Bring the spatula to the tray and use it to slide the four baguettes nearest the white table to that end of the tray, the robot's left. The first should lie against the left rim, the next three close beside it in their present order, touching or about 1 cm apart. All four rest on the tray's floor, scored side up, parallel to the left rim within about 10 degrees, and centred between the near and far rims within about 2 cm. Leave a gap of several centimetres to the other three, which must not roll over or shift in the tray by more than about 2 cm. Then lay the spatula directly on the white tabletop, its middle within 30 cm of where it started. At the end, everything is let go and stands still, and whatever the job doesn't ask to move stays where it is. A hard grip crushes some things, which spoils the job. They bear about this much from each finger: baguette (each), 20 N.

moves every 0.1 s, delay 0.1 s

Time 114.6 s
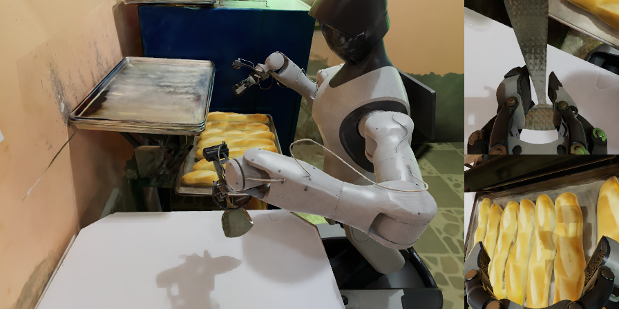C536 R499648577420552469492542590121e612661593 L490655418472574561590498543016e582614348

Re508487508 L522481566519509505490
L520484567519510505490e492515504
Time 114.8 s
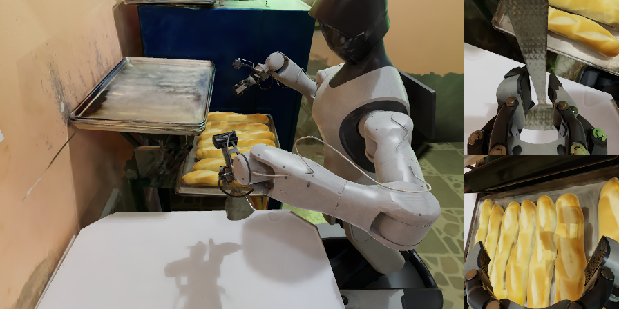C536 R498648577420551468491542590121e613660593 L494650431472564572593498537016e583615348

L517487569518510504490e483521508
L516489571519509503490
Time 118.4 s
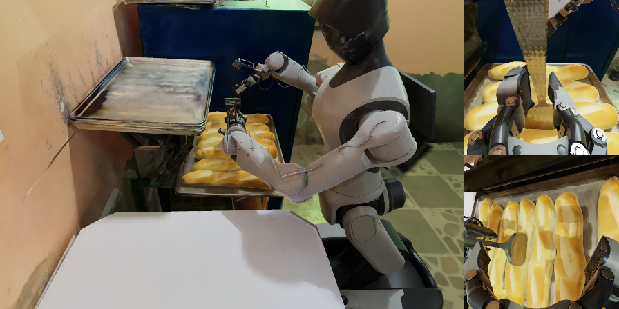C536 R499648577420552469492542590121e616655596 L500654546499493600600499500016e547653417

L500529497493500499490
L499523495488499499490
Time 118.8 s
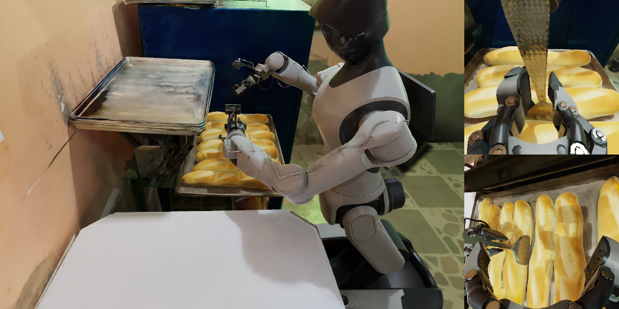C536 R499648577420552469492542590121e616655596 L500664545499509600600497501016e546652416

L499501493479500501490
L499500493480501501490
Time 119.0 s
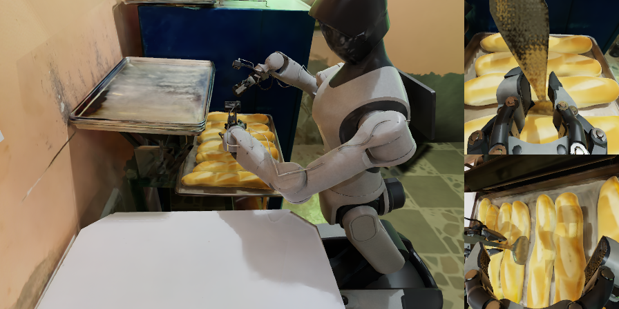C536 R499648577420552469492542590121e616655596 L500665544499521598600496502016e544650414

L498500492480500501490
L499501492479500501490
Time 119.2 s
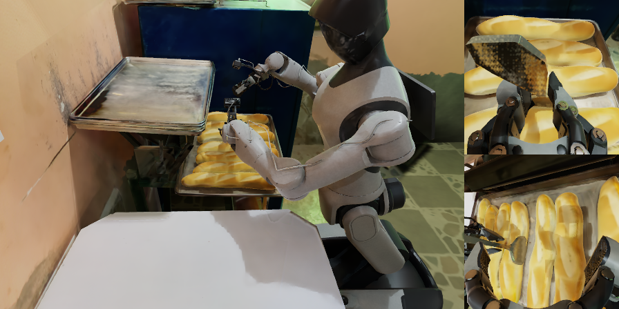C536 R499648577420552469492542590121e616655596 L500666543500535594600496502016e542645414

L500501493479501501490
L500501493479501501490e492479516
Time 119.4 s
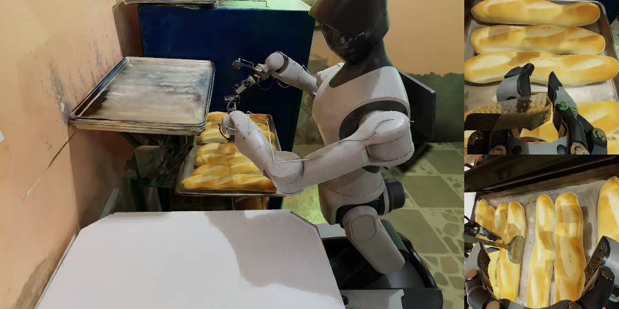C536 R499648577420552469492542590121e616655596 L500667541500549587600496502016e540641416

L497501490484500501490e495486510
L497499488490499501490
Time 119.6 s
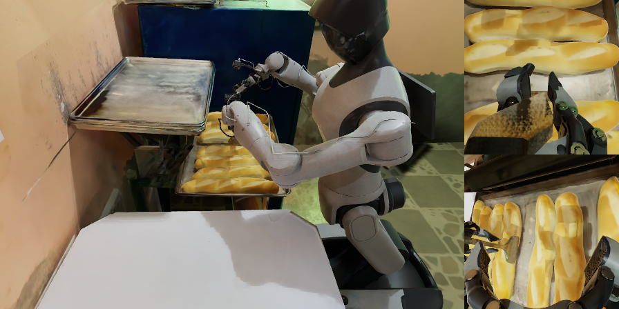C536 R499648577420552469492542590121e616655596 L501667540501561579600497502016e538637418

L496500486496499501490
L497500485501500501490
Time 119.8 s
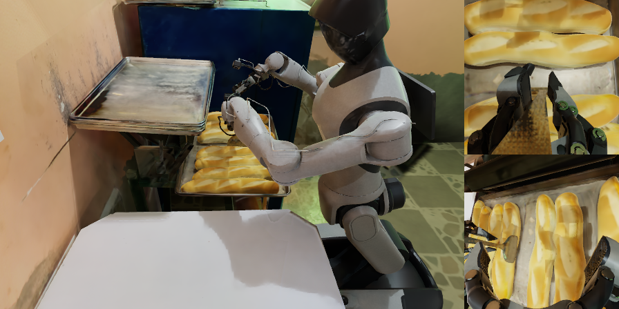C536 R499648577420552469492542590121e616655596 L500667537500566576600498502016e537635418

L497501483503500500490
L498501483
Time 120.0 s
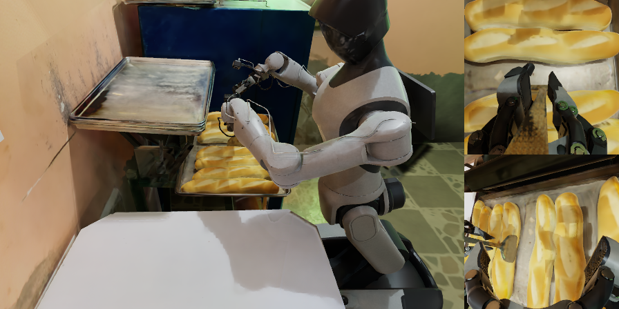C536 R499648577420552469492542590121e616655596 L500667535500564577600498502016e538636415

L498501486502500500490
L499500489
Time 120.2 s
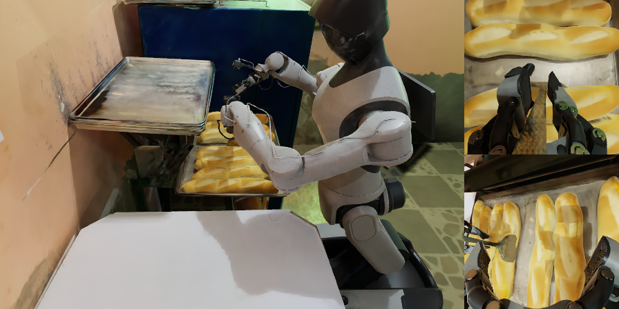C536 R499648577420552469492542590121e616655596 L500667532500563578600498502015e538637412

L499501493
L499501497
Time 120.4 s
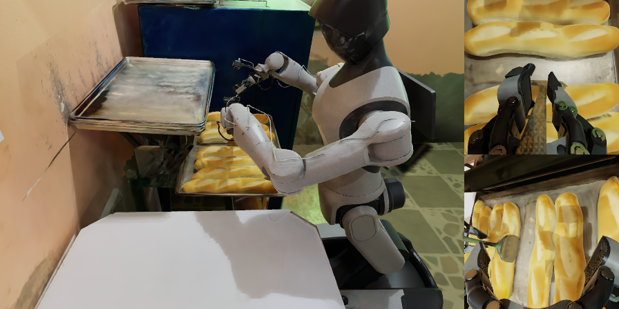C536 R499648577420552469492542590121e616655596 L500667530500562578600498502014e538637410

L499501498
L499501498
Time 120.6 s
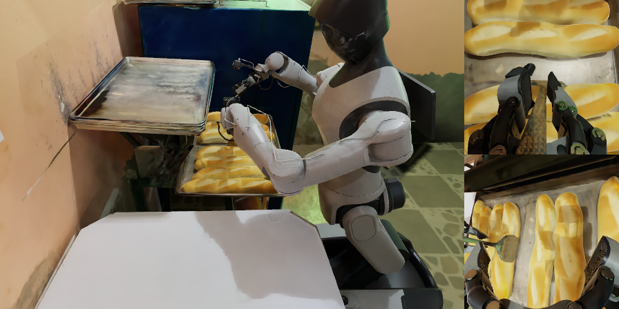C536 R499648577420552469492542590121e616655596 L500667530500562578600498502014e538637410

L499501498
L499501498
L499501498
L499501498
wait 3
L500497502
L502494506
L509485511499503501490
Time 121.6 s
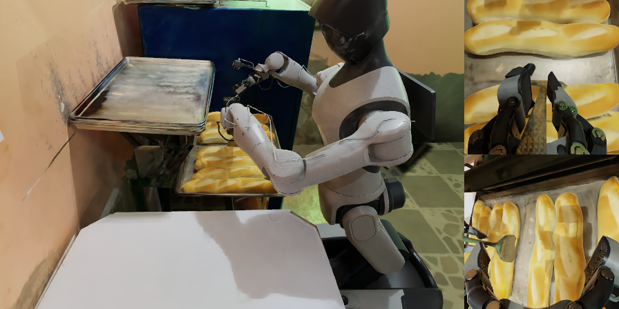C536 R499648577420552469492542590121e616655596 L500667530500563578600498502014e538637410

L516477515499506501490
L529466517497511502490
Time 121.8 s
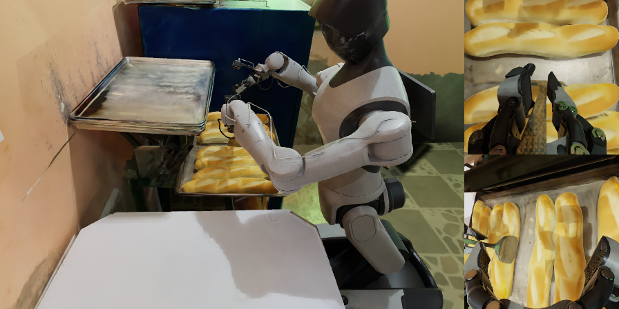C536 R499648577420552469492542590121e616655596 L502665531501564576600498500014e538635412

L539461516495516504490
L550463515493521506490
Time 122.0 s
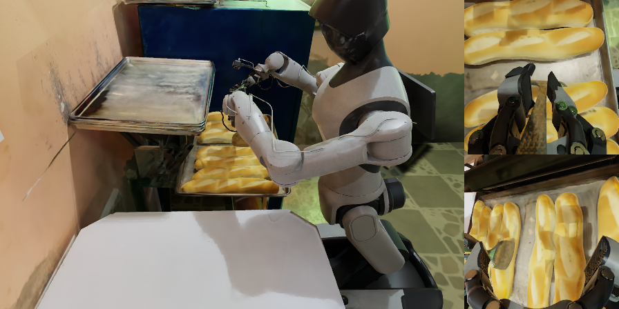C536 R499648577420552469492542590121e616655596 L508659534507568573600500491014e536631415

L557471513491524506490
L563484509490527506490
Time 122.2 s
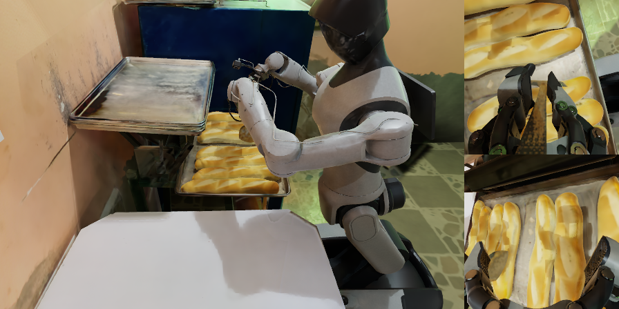C536 R499648577420552469492542590121e616655596 L522651537518574565595503470014e535624421

L564495505489527507490
L565502501488527507490
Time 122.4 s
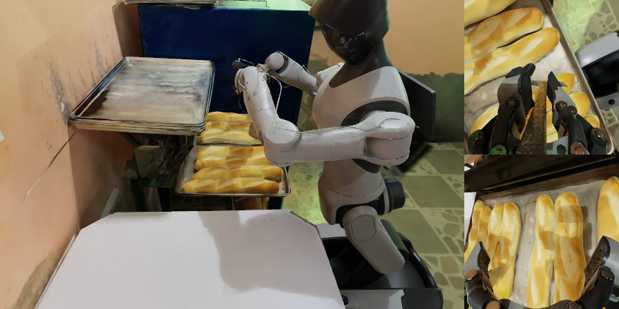C536 R499648577420552469492542590121e616655596 L531650537524579557590504456014e535620425

L567502500488528506490
L561504499489525505490e507466529
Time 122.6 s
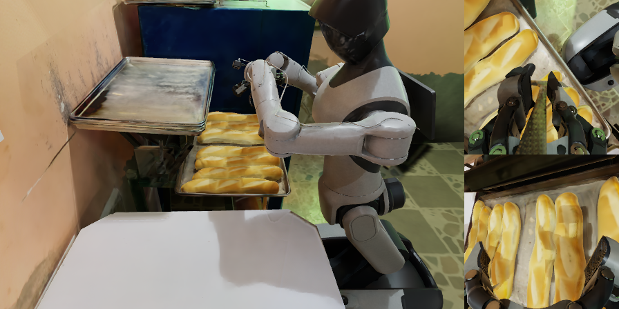C536 R499648577420552469492542590121e616655596 L545651537530585543579503439014e535615431

L554506498491521505490e509465526
L536516496493515505490
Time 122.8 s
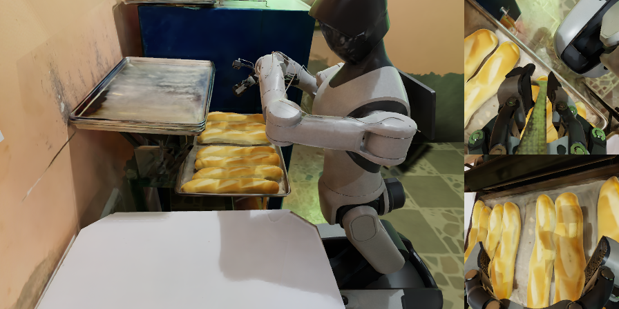C536 R499648577420552469492542590121e616655596 L557652537534589532567501426014e537609437

L528523497495511503490
L515529498497505500490
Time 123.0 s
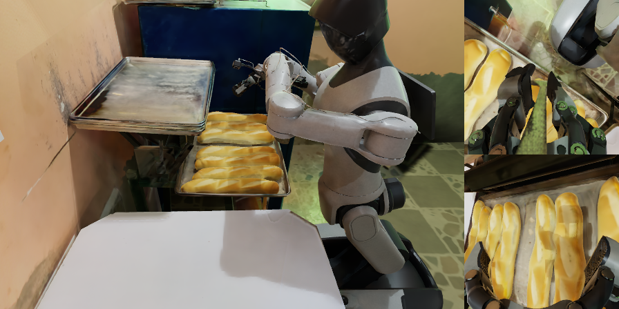C536 R499648577420552469492542590121e616655596 L563656536533591524560500420014e538607440

L509531499e500505500
L498524497e499500496
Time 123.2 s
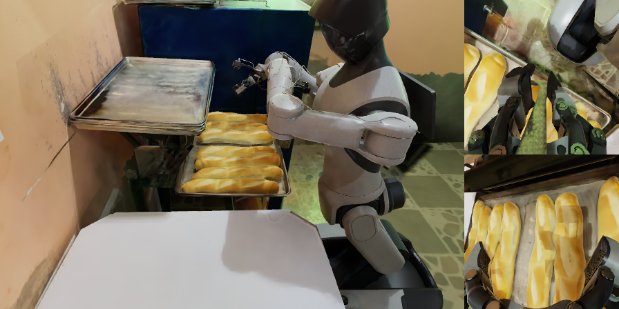C536 R499648577420552469492542590121e616655596 L565662536533592522558499418014e538608441

L489516494
L486509498
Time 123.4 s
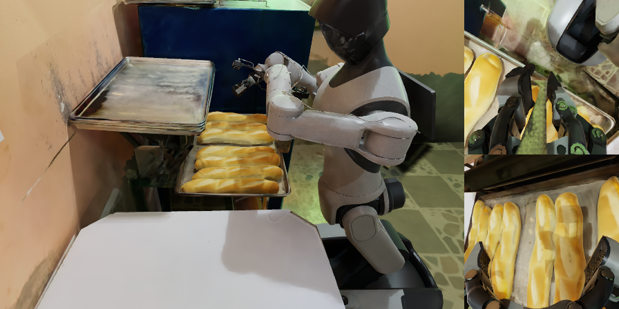C536 R499648577420552469492542590121e616655596 L564667534533592521557499418014e538609440

L488507500
L488506501
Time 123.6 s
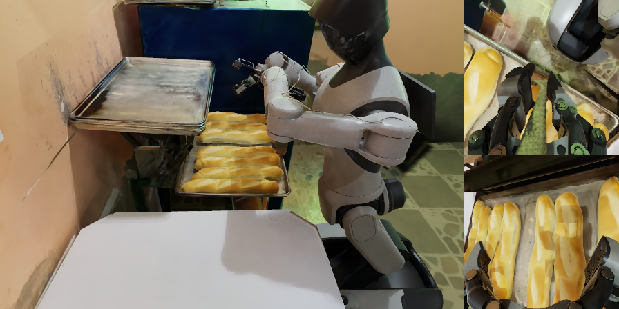C536 R499648577420552469492542590121e616655596 L561668534534592522557498418014e537610440

L488506500
L503500498
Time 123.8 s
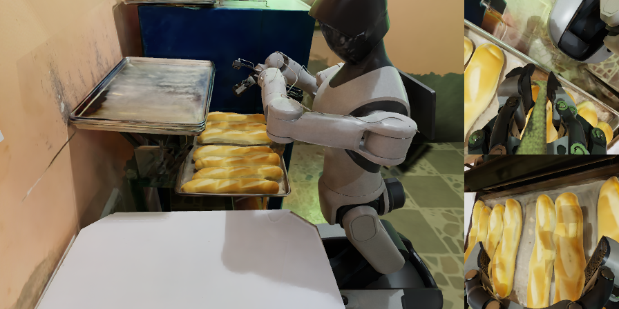C536 R499648577420552469492542590121e616655596 L558669534533592521557498418014e537610439

L516495496
L523492492
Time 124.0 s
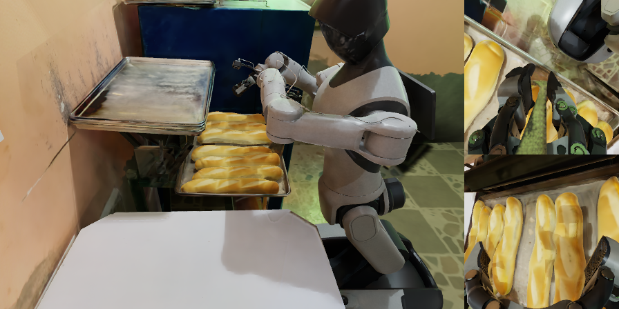C536 R499648577420552469492542590121e616655596 L558669533533592522558498419014e537610439

L524491490
L517493481
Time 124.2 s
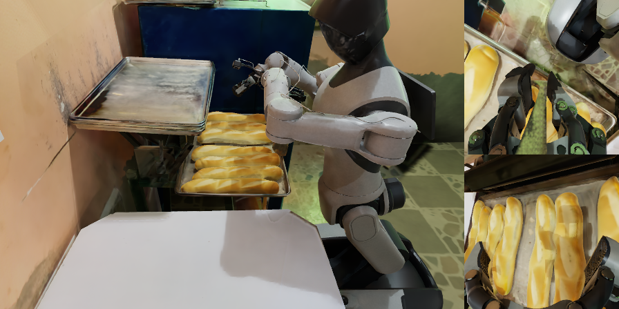C536 R499648577420552469492542590121e616655596 L562668531533592521558498419014e536609437

L511496473
L506498470
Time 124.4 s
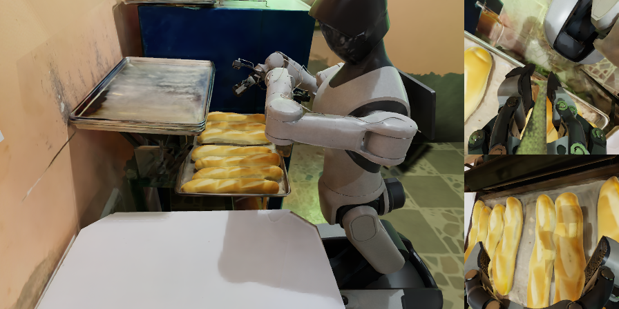C536 R499648577420552469492542590121e616655596 L565667527533592521558498418014e535609433

L507498469
L502500477
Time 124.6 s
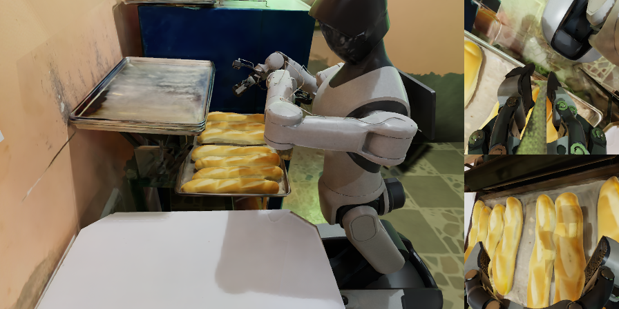C536 R499648577420552469492542590121e616655596 L565667520533592521558498418014e534608427

L497502485
L492504492
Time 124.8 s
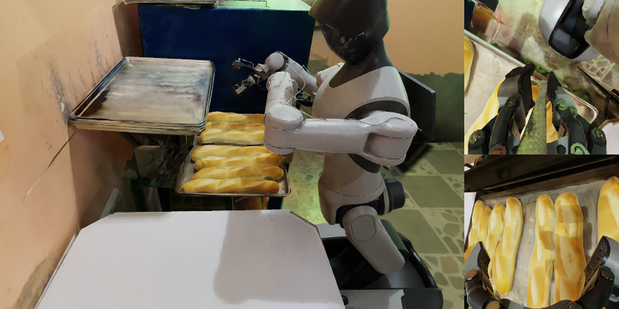C536 R499648577420552469492542590121e616655596 L565667516533592521558498418014e534609422

L489506496
L489507499
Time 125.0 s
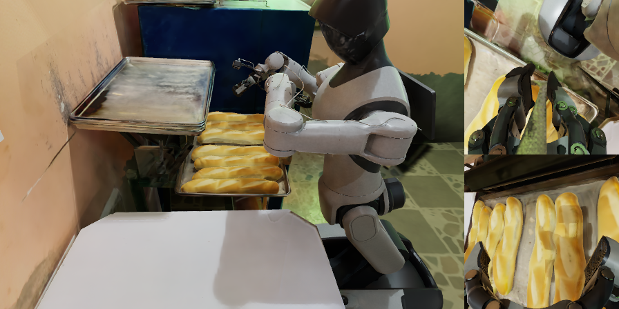C536 R499648577420552469492542590121e616655596 L562668514534592522557498418014e533610420

L490507500
L504500497
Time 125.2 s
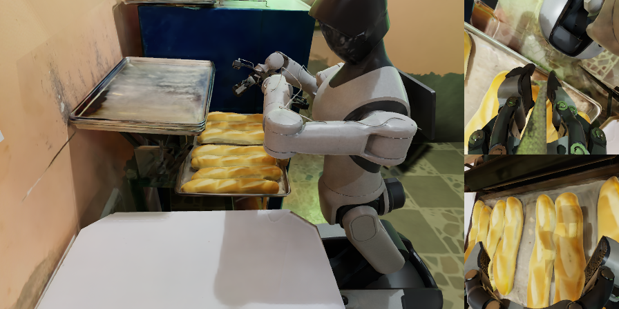C536 R499648577420552469492542590121e616655596 L560669514533592522557499418014e533610420

L516494494
L520492486
